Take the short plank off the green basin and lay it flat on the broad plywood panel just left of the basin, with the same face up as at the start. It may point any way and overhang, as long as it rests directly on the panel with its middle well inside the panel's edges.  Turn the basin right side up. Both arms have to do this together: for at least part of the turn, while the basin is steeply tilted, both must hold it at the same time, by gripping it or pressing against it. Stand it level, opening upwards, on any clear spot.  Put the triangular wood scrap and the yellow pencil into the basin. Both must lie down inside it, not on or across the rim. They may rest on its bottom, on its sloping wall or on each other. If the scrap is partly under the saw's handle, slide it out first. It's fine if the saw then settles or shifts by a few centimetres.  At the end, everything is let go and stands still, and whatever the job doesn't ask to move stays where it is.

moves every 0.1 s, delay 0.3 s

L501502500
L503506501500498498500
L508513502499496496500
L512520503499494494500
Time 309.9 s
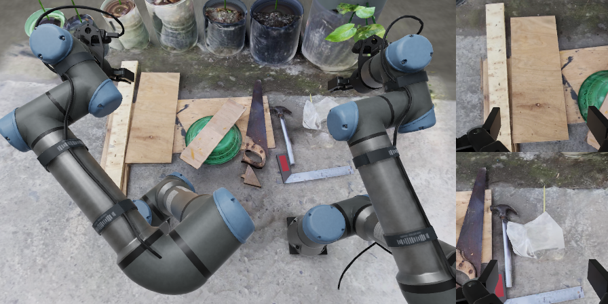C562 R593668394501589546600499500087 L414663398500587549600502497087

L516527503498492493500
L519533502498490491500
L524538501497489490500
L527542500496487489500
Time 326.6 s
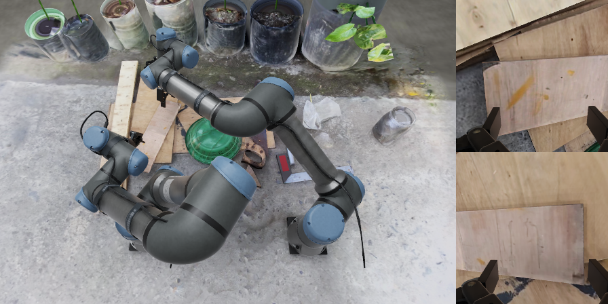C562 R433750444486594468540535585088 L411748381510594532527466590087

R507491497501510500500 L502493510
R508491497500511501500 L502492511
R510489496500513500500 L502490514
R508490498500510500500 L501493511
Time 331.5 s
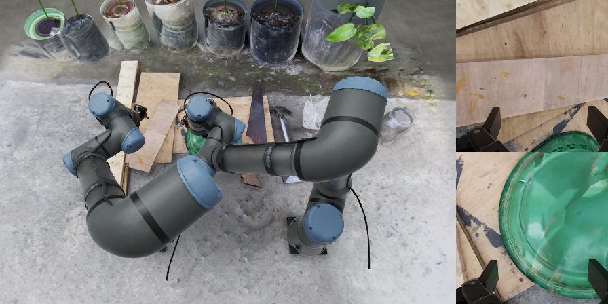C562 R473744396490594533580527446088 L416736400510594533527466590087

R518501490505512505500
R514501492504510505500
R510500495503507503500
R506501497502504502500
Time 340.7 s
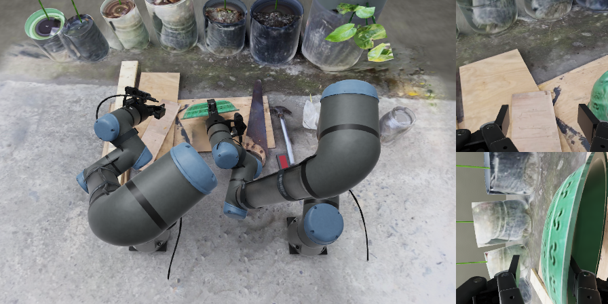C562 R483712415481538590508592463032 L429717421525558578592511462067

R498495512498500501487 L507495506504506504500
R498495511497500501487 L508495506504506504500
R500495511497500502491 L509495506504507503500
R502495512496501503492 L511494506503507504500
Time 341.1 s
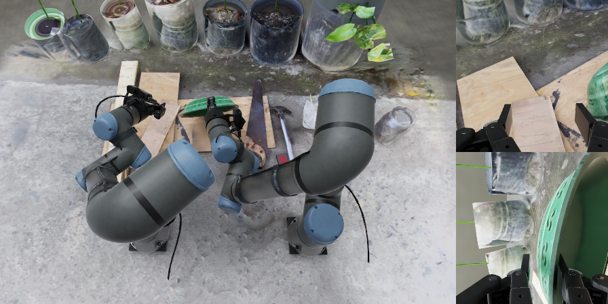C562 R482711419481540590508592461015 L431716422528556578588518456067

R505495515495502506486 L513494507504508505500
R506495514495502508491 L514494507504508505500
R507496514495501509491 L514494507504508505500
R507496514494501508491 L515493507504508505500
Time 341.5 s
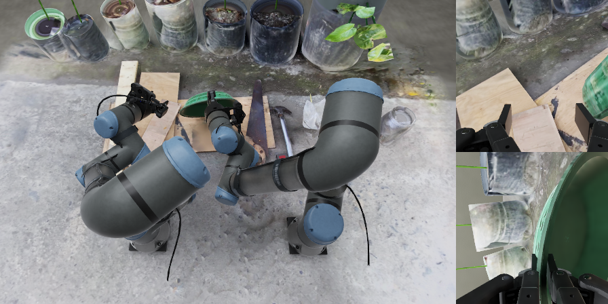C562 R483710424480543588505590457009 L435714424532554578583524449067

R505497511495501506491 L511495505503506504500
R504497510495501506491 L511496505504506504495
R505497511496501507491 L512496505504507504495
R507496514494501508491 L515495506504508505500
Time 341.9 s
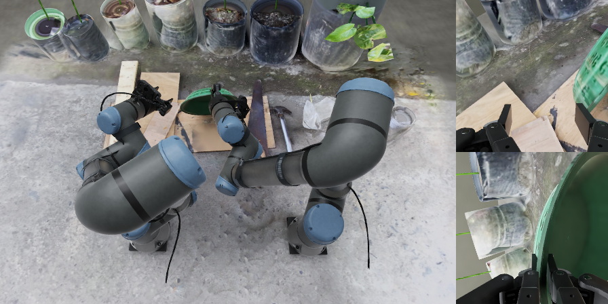C562 R486709429477547585495587451009 L440712427536552577576532443067

R507496514494502508491 L514494506504508505500
R505496511496501506491 L511496504503506504500
R505496510496501506491 L510496505503506504500
R505496511496501507491 L512495505503506504500
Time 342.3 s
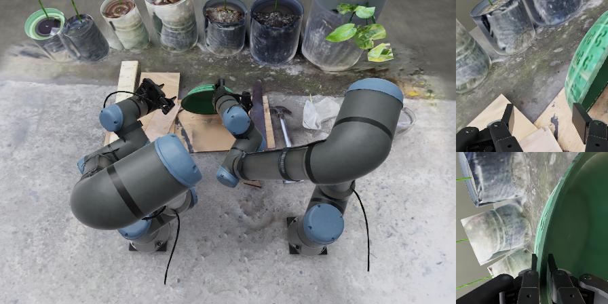C562 R488708433474550583487583446009 L445710429540550576568539438062

R507497513495502508491 L514493507504507504500
R504497509497501506491 L510495504503505503500
R504497508497501505491 L509494505503505503500
R504496507497501505491 L509494505502505503500
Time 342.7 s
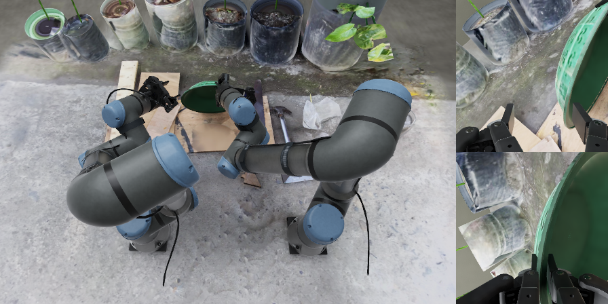C562 R490707437471552580479579442009 L449708430544549575561545435062

R505496508496501505491 L511493506503505503500
R505495506497501504491 L510494505502505503500
R505494505497501504491 L509494505502504503500
R505493505498501504491 L508494505502504502500
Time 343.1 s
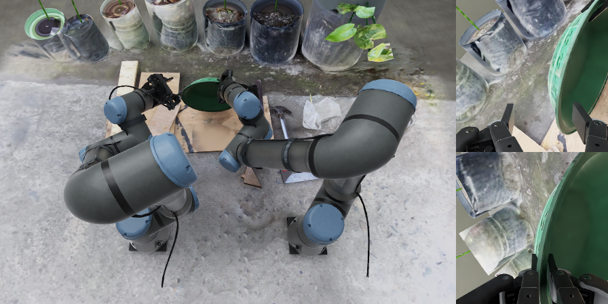C562 R492707440469554579474575439009 L452706432547548574555549433062

R504494504498500504491 L507495504502503502500
R503494504498500504491 L506496503502503502500
R503494503498500504491 L506496503501503502500
R503494503498500503491 L505497503501503501500
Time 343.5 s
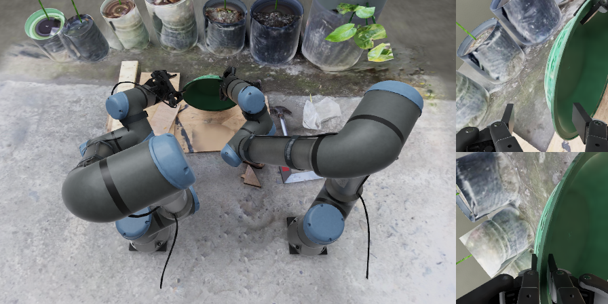C562 R494706441468555577470572437009 L455703434549548573551553432062

R503496503499500502491 L505497503501503501500
R502496503499501502491 L504497502
R501496502 L504497502501502501500
R501497501499500502491 L503498502
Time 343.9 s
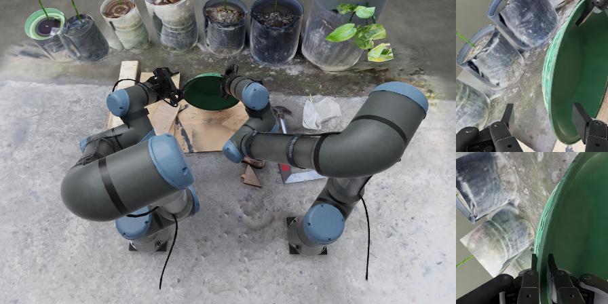C562 R495704442465556576468569435009 L457702435551547572547555431062

R502496501 L503498502
R502496502499500502491 L503498502
R501495502 L502499502
R501496502499501502491 L502499501
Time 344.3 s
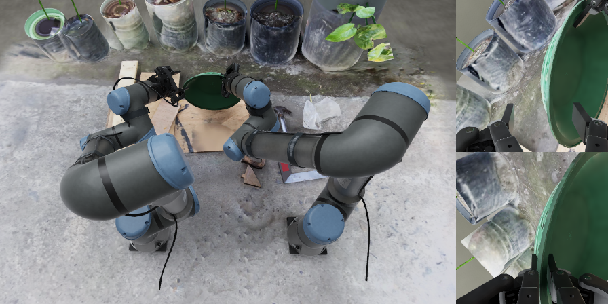C562 R496704443465556575467567434009 L459701435551547572545556431062

R501496501 L502499501
R501497501500500502491 L502498501
R501496501 L502498502
R501496501500500502491 L502499502
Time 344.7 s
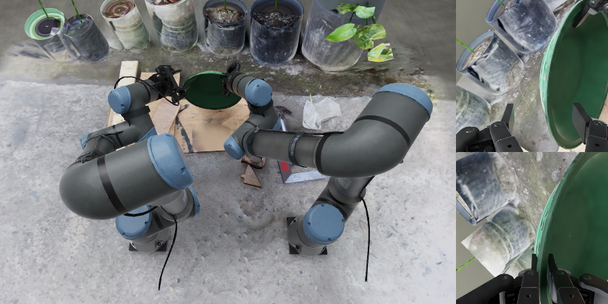C562 R496703443464556575465566434009 L459700436551547572545556431062

R502498501 L502499502
R502498501499500502491 L502499501
R502497501 L502499501
R501496501 L502499501
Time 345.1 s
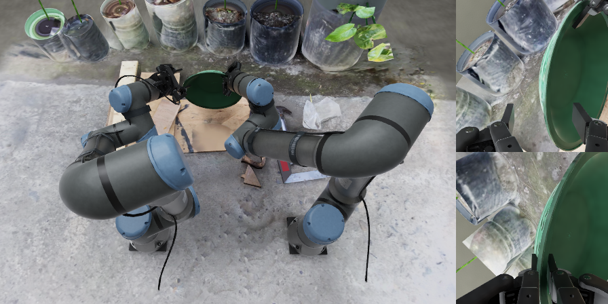C562 R496703444464556575464566434009 L460700436551547572545556431062

R501496501499500501491 L502498501
R500497501 L501499501
R500497501
R500497500
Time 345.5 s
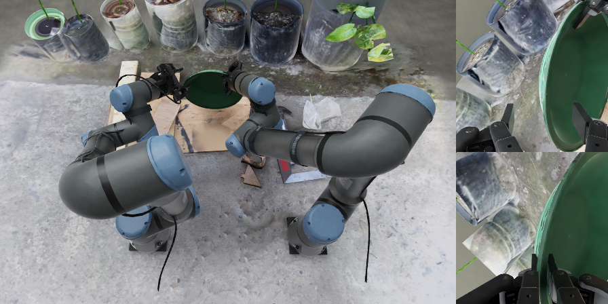C562 R497702444463556574464565433009 L461699437551547572545556431062

R500498500
hold
hold
hold
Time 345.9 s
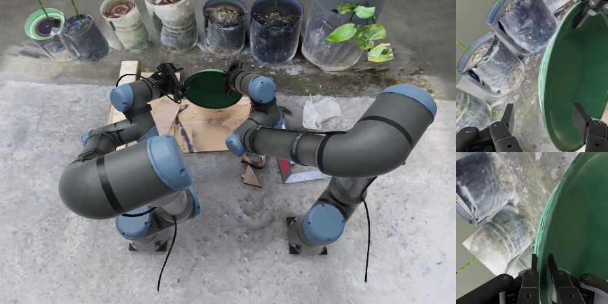C562 R497702444462556574463564433009 L461699437551547572545556431062

L503503504499500499492
L506507507498500497492
L508510510498500496487
L507510510498500496494
L508508510498501496491
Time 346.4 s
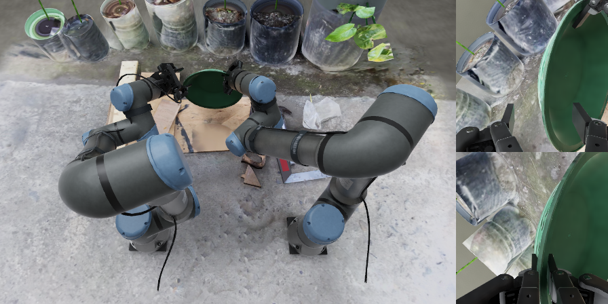C562 R497702444462556574463564433009 L462700438552547571546555430054

L507507509498501497500
L505505505
L504505505
L505504506
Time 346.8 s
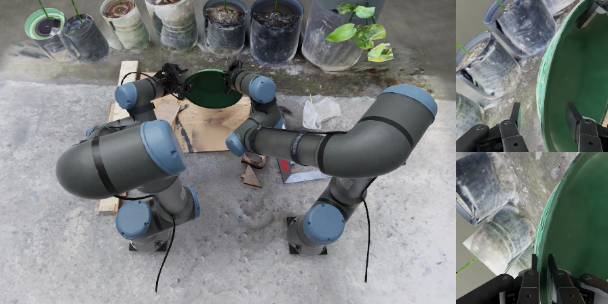C562 R497702444462556574463564433009 L465704442555547570548550428045

L505504506
L504503505
L503504504
L504504505
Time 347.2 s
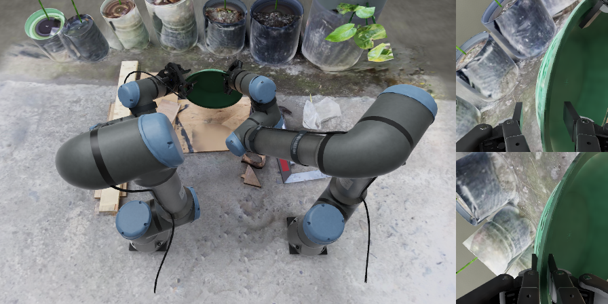C562 R497702444462556574463564433009 L467705444555547569548550428045

L502502503
hold
L500500500500500499460
L500500500500500499460
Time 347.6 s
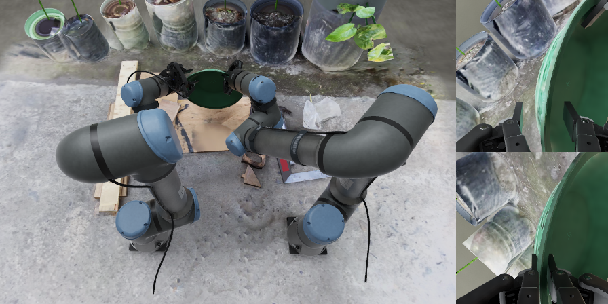C562 R497702444462556574463564433009 L468706445555547569548550428045

L500500500500500500460
L500501500500500500473
L500500500500500500489
L500500500500500500489
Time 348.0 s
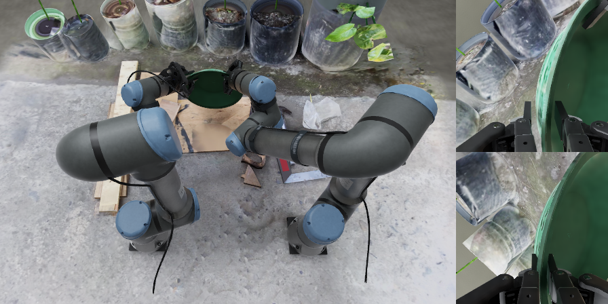C562 R497702444462556574463564432009 L468706445555546569548550428011

L500500500500500500489
hold
hold
hold
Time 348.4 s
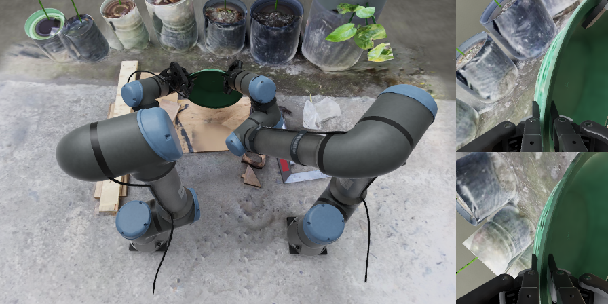C562 R497702444462556574463564433009 L468706445555546569548550428011

hold
R500499501494501500491 L500499500494500500490
R500498503488501500491 L500498500487500500490
R500495504483500501491 L500494501483500500490
R501495504483500501491 L500495501483500500490
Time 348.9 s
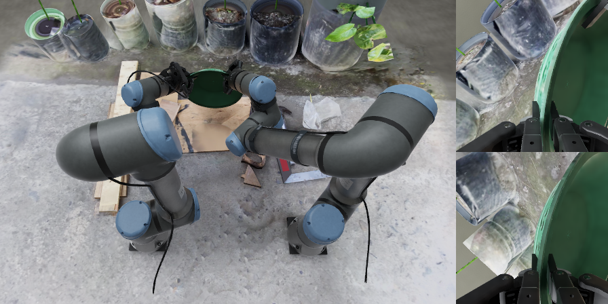C562 R497702444463559572463561430009 L468706445555549567548547426011

R501496504483500500491 L500494501484500500490
R500496504484500500491 L500495501484500501490
R500496504484500500491 L500494501484500501490
R500497504483500500491 L500495501484500501490
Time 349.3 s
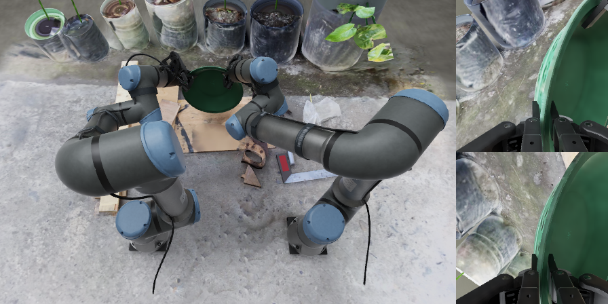C562 R497700445462571559462546420009 L468705445555561556548532418011

R500497504483500500491 L500495501484500500490
R501498504483500500491 L500495501483500500490
R500500502489501500491 L500497501489500500490
R500501501495501500491 L500499501495500500490
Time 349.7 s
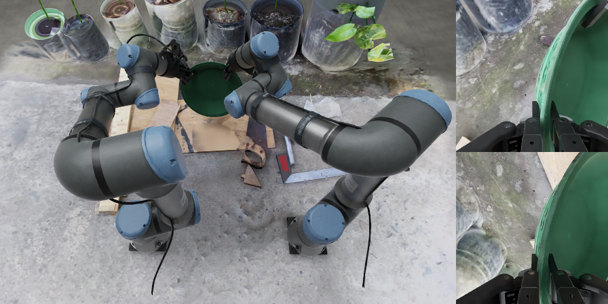C562 R497698447462582542463528412009 L468703446554572543548515414011

R500503500
R500502500
hold
hold
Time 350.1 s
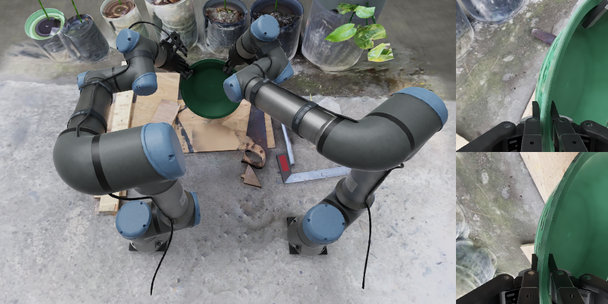C562 R497698447462585535462520410009 L468702446554576536548506413011

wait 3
R501500500500500500540
R501500500500500500540
R501499500500500500540
R501498499500499500540
R502496498500499500540
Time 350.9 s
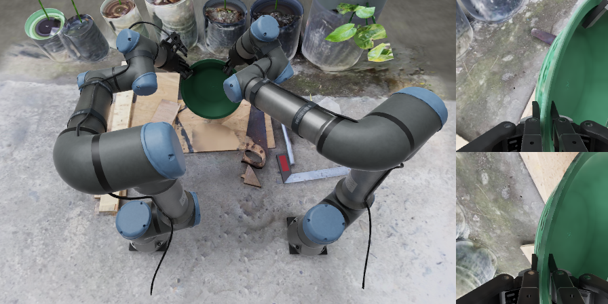C562 R497698447462585535462520410019 L468702446554576535548506413010

R502493498500500500540
R504488497501500500532
R505485496501500500520
R506484494500500500507 L499506499497499499490
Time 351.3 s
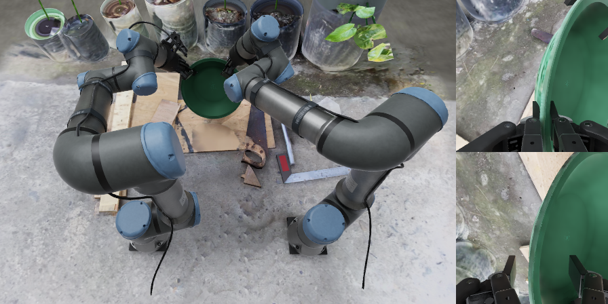C562 R498698447462586534462519409067 L468702446554576535548506413010

R506485494 L498512499494497498490
R506484494 L497516498492495498490
R506483494 L497516498491495498490
R505487495 L497513498493497498490
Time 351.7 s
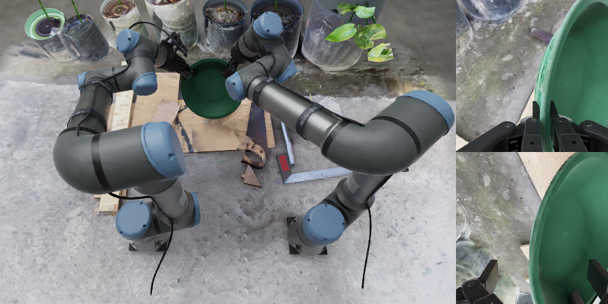C562 R500694445462586534462519410087 L468704446555577534549503413010

R505489496498504499500 L498514499493497498490
R504492496496508498500 L497514499493496498490
R504491495494511497500 L497517498491496498490
R503492496496508498500 L498513497493497498490
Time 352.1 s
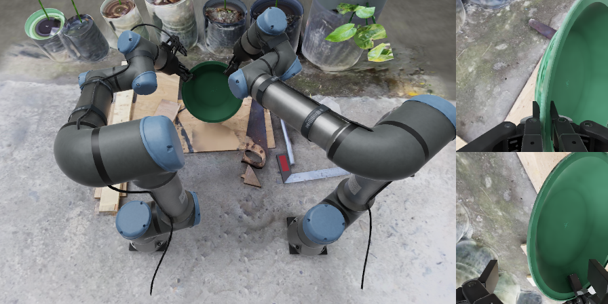C562 R502690443463586534461519410087 L467709445555578529553494416010

R503492496495508498500 L498513498494497498490
R504493496495508498500 L498514497493496498490
R504493495493511498500 L497518496491496497490
R503496496495508498500 L498514497493497498490
